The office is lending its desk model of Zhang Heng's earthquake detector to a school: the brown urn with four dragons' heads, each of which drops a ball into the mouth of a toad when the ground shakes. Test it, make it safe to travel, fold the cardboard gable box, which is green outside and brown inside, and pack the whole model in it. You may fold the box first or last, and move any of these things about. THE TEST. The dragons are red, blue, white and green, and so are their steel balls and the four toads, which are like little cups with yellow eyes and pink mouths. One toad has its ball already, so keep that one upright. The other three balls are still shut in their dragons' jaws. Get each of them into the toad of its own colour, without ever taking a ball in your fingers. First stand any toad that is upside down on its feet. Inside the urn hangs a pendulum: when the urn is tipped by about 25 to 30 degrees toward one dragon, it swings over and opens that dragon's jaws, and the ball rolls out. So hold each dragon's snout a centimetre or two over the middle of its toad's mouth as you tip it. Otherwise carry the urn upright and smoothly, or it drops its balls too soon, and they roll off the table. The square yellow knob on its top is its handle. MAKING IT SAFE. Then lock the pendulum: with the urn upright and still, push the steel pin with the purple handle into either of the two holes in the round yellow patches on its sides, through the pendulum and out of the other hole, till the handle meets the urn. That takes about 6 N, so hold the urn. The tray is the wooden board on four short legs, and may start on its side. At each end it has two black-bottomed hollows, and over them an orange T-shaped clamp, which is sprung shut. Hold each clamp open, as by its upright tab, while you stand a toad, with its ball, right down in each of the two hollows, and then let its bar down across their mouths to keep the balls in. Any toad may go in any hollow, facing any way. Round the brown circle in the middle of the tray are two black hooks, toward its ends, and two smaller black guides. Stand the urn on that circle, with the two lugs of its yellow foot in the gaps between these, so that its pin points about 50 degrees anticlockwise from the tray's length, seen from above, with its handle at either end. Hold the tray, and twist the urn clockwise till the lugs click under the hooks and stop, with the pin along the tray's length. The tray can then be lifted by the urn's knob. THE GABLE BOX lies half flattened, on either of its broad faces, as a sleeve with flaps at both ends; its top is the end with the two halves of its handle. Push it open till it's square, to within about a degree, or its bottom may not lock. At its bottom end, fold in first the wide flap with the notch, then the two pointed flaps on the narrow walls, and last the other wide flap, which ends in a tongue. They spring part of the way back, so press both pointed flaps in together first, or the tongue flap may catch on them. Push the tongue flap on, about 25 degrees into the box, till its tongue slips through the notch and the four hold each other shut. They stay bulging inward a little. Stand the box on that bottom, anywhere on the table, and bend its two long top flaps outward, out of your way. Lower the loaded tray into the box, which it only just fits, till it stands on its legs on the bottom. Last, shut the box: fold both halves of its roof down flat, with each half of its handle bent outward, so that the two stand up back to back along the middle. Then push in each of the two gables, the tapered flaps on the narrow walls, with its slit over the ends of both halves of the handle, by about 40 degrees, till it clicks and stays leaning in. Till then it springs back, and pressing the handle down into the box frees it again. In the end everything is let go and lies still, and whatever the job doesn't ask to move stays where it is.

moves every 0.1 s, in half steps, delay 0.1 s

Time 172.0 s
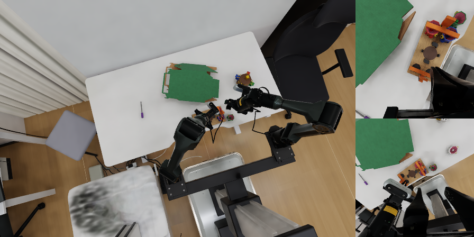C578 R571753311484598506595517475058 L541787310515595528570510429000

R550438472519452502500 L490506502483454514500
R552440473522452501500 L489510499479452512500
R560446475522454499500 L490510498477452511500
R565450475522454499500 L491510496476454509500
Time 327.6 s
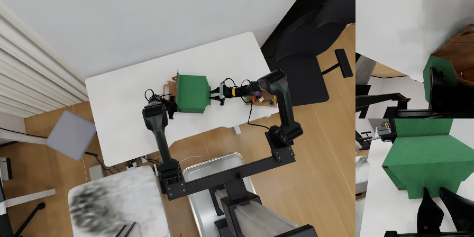C578 R551801346415552502505504600030 L501801323558581492505505600003

R457498498502498514500
R459496499501496512500
R463492498502498510500
R469490497500498509500
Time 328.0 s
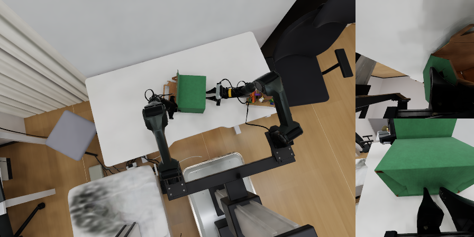C578 R545803346412548502505504600030 L501801323558581492505505600003

R471488496499498506500
R471486496499498506500
R469484495499498506500 L504500500
R467482491501496507500 L507500499
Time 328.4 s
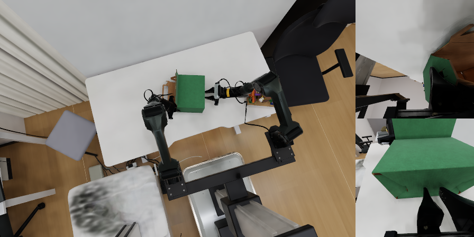C578 R543803347412548503506504600030 L500801323558582493504506600003

R469480490501496507500 L510500498
R467478489501494507500 L510500498
R466478489501494507500 L510500498
R466476489501494507500 L510500498
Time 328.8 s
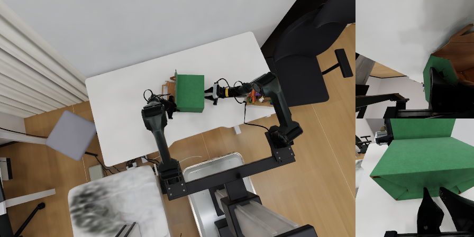C578 R541803348412548504507504600030 L499801324557582494503506600003

R468476488500494509500 L512500497
R473476487500494509500 L512500497500506500499
R473476487502494510500 L514500498501506498499
R474476486502494510500 L514500498501506498499
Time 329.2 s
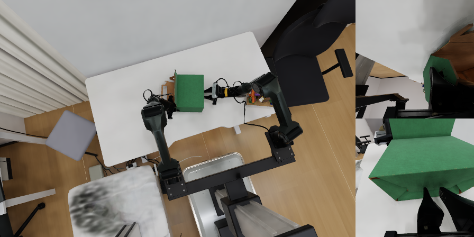C578 R540803348413549504507505600030 L499801324557582494502506600003

R474476486502494510500 L515500496501506498499
R475476486502492510500 L515500496501506498499
R475476486502492510500 L515500496500506500499
R475476486502492510500 L515500496501506498499
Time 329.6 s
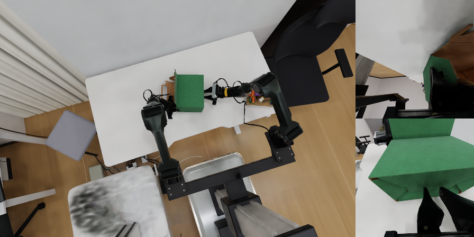C578 R540803348413549504507505600030 L499801324557582494502506600003

R477476487503494508500 L515500496501506498499
R477476487503494508500 L515500496501508498499
R477476487503494508500 L515500496501508498499
R478478485503492508500 L515500496501506498499
R478478485503492508500 L515500496501506498499
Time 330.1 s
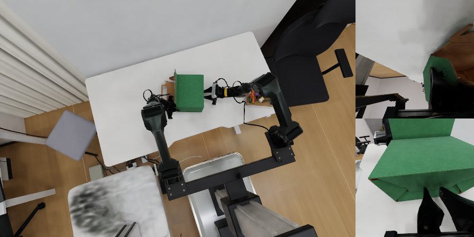C578 R540803348413549504507504600030 L499801324557582494502506600003

R483478490503494508500 L515500496501508498499
R492484498502498505500 L515500496501506498499
R498488504 L515500496500506500499
R500488504 L515500496500506500499
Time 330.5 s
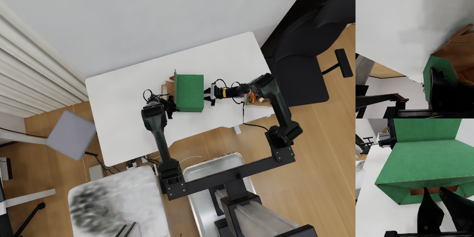C578 R537802346412547502505504600030 L499801324557582494502505600003

R500488504 L515500496501506498499
R500490504 L515500496501506498499
R502496505 L515500496500506500499
R503500503 L515500496498506499499
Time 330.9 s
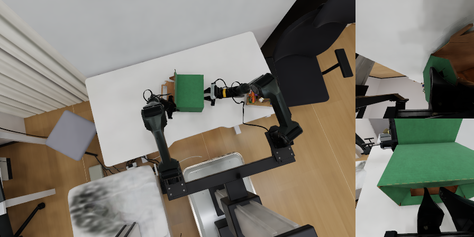C578 R537801346411546502504503600030 L499801324557582494502505600003

R503498503 L515500496498506499499
R516494503 L515500496498506499499
R528488502 L513500495501506498499
R537484502 L513500495501506498499
R539484502 L509500495
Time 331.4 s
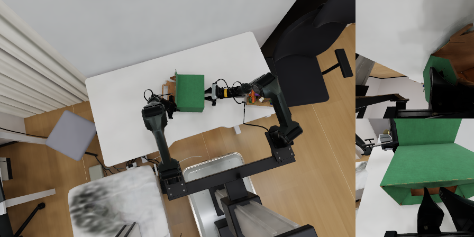C578 R539799345411545502504504600030 L500801324557582494503505600003

R555482501 L506500496
R571480500 L503500497
R583492501 L502500496
R585510502497500492500 L499500497
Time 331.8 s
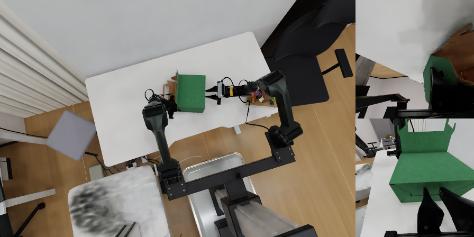C578 R545792346409541502503503600030 L501801324557582493505505600003

R582528498497500488500
R572536496495502487500 L496500498
R562536495495502487500 L496500498
R553536496495502487500 L496500498
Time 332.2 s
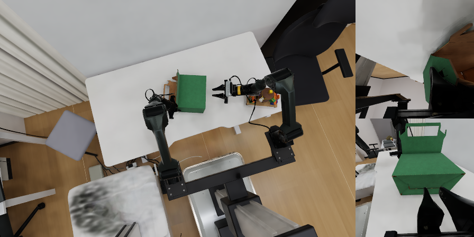C578 R554790347408540502503503600030 L501801324557582493506505600003

R548536496497500488500
R545536494497500488500
R540536494496502489500
R538538493494502489500
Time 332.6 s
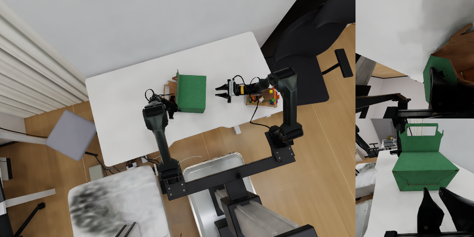C578 R559790348408540502503501600030 L501801323557582493506505600003

R539538492494502489500
R537540491493502486500
R532540488493502486500
R527540490493502486500
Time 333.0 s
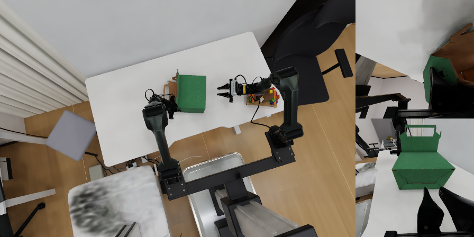C578 R561789348408539503503501600030 L501801323557581493506505600003

R525540489493502486500
R524538491492502488500
R524540491492502488500
R522538490493502486500
R519536491494502489500
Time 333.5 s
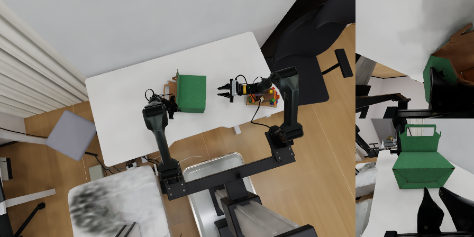C578 R562790348408540502503501600030 L501801323558581493506505600003

R515530491495500491500
R509518495498500495500
R503508497
hold
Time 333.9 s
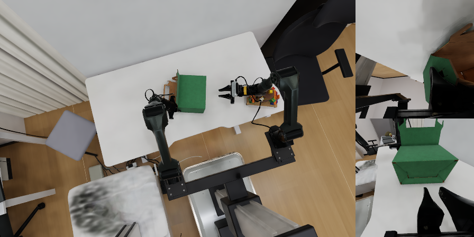C578 R565794347410544502504503600030 L501801323558581493506505600003

hold
hold
R505488498501510487500 L501476503506502505499
R511474496503518475500 L501454507513506510499
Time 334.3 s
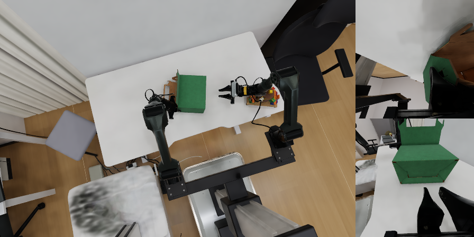C578 R565794347411545502504504600030 L501801323557582493506505600003

R513460500504526467500 L501446516525512518499
R512452503507528466500 L501444531537518526499
R514448502509530467500 L504448535544522529499
R517446501508532468500 L504452535546524530499
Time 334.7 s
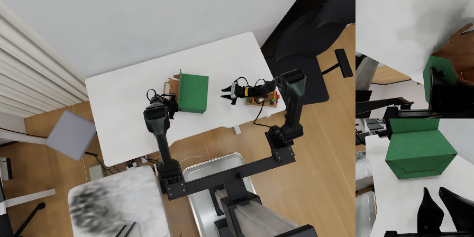C578 R568789345422561513516499599030 L501795323550587498511496599003

R520442500505536469500 L504452535543524531499
R522440501504540473500 L505452537543522531499
R522438499499544478500 L504450539543522531499
R524436496497546483500 L504450539543522531499
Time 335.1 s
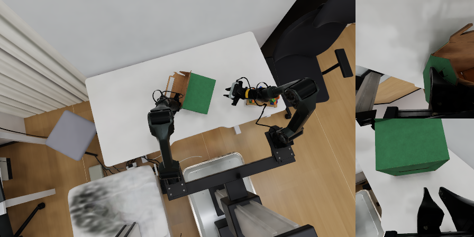C578 R573780344438573528532491594030 L502790326536593510526480594003

R524436496492548490500 L504448539542522533499
R523438493487548494500 L504448539542522533499
R521442492482546501500 L504446539541522534499
R517444492480546504500 L503446541541524534499
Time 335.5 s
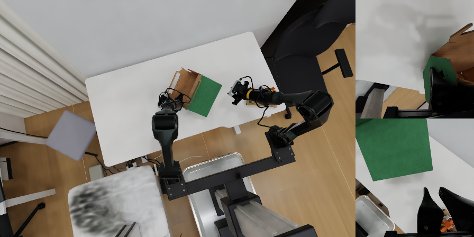C578 R577771342454580539554491584030 L503785329523595524542469585003

R511442496480544510500 L502444543541524536499
R508440497479544512500 L502444543541524536499
R502454501486530511500 L501444545540522538499
R495468502494516508500 L501444545539522540499
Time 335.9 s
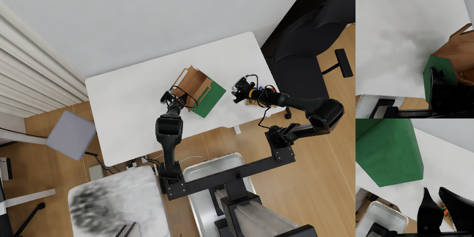C578 R580764340462584540573501569030 L505780332510592537559464572003

R489478504499504506500 L501446547538522542499
R487480505502502505500 L500446548535520543499
R486480507504500506500 L500448548534518542499
R486480507504500506500 L500450548534518542499
